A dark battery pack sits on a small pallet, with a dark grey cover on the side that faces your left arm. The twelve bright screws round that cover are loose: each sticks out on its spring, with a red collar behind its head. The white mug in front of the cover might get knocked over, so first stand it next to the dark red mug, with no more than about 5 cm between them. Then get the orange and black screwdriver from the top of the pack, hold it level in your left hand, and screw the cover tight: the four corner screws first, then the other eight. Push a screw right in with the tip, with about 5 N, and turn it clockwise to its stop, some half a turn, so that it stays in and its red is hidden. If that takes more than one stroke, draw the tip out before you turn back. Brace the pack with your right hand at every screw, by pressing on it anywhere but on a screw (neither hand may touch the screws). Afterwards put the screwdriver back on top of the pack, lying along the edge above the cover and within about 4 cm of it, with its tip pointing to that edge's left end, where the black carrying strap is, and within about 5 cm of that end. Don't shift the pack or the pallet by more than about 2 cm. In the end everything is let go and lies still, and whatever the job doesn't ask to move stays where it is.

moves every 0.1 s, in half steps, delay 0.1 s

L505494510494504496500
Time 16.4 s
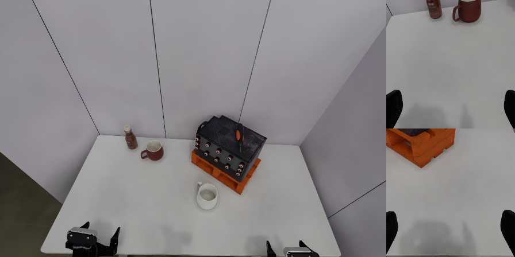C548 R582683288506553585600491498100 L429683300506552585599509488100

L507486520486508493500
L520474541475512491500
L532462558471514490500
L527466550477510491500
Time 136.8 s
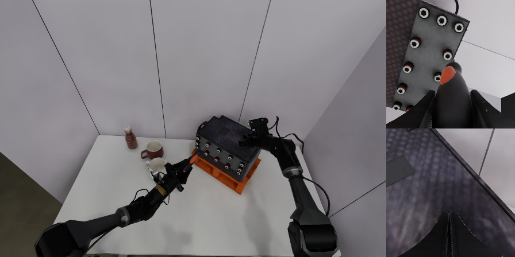C548 R563661386474563573594501533000 L501666353566494575468408521032

R500516498 L500508500
R500516498
R500516498
R500516498
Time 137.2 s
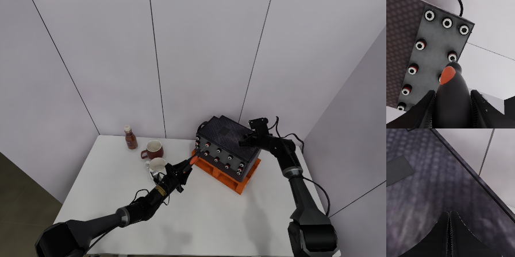C548 R563661386474563573594501533000 L501667353566496575468408522032

R500518498
R500518498 L504498504
R500516498 L510498507498500498490
R500516498 L513496509
R500516498 L515490511498500496490
R500516498 L513486511
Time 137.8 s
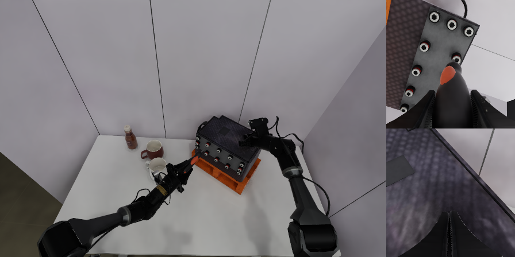C548 R563661386474563573594501533000 L502668355566497575469408524032

R500516498 L511486509
R500516498 L506488506
R500516498 L504488504
R500516498 L502488502
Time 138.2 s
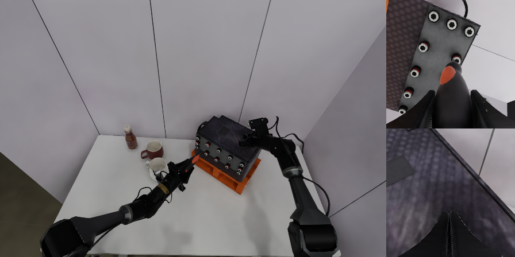C548 R563661386474563573594501533000 L503668356566497575469408524032

R500516498 L502488502
R500516498 L502488502
R500516498 L502490502
R500516498 L502494500
R500516498 L502496500
R500516498
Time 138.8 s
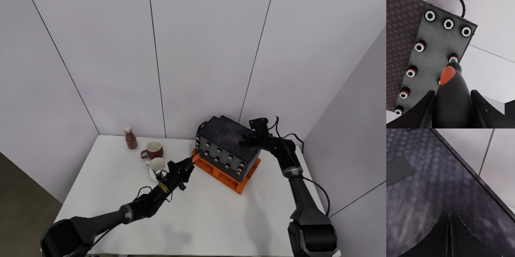C548 R563661386474563573594501533000 L503667356566496575467409524032

R500516498
R500516498
R500516498
R500516498 L504500500
R500516498 L506500502
R500518498 L508502504
R500516498 L506502506
R500516498 L504502504
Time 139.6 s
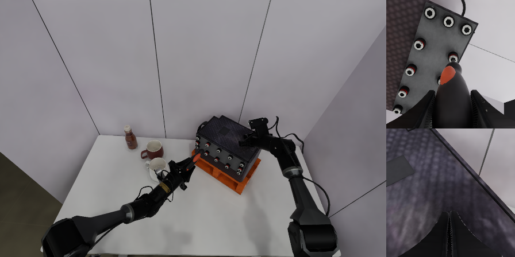C548 R563661386474563573594501533000 L504667356566496575467409524032

R500518498
R500516498
R500516498
R500516498
R500516498
R500516498
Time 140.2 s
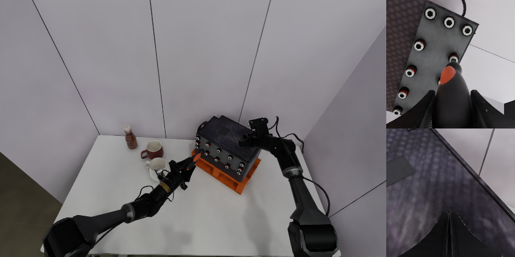C548 R563661386474563573594501533000 L504667356566496575467409524032

R500518498
R500516498 L502500498
R500516498 L504498498
R500516498 L502500498498500498490
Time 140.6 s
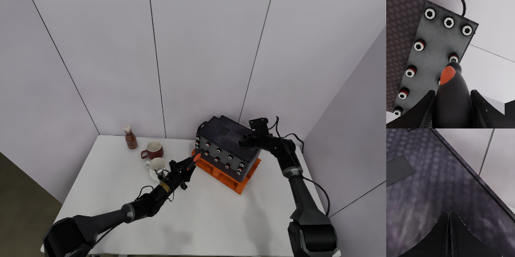C548 R563661386474563573594501533000 L505667356565496576467409524032

R500516498 L500500500
R500516498 L498500502
R500516498 L498498502496498498490
R500516498 L502498506
R500516498 L506500506
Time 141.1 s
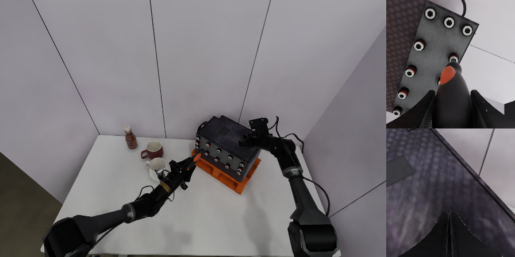C548 R563661386474563573594501533000 L505666357565497576466409525032

R500516498 L506500508
R500516498 L504500506500500498490
R500516498 L502500504
R500518498
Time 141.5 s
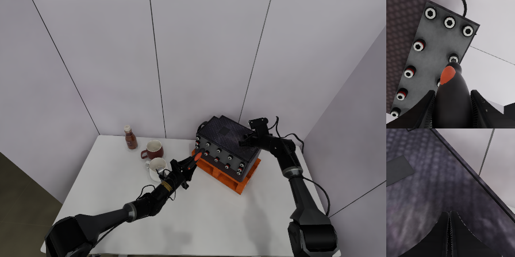C548 R563661386474563573594501533000 L506666357565497576467409524032

R500516498
R500516498
R500516498
R500518498
R500516498
R500516498
R500516498 L502500504528500536490
R500516498 L502500504556498573490
R500516498 L502502504578496603490
R500516498 L502502504585494615490
R500516498 L502500504587494619490
